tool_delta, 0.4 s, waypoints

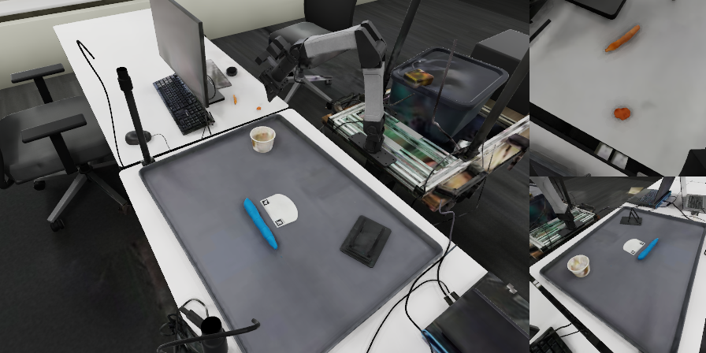R 46 715 1133, -50 83 26, 49 2 87, 43. Camera 799, 1 73 69, 100 -2 0

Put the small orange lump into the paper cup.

R520513571497497500499
